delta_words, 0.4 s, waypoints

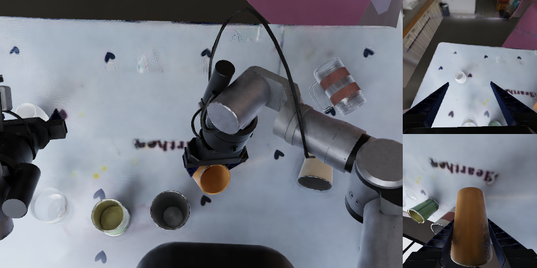R 12 1032 230, -24 95 -18, 95 27 16, 69. L -339 888 313, -8 67 74, 99 0 10, 103. Camera 1130, 0 96 29, 100 0 0

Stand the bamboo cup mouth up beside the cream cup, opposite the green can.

R right 30 up 5 near 48 tipnear 18 cw 16 tipright 4 close 41 L right 0 open 1
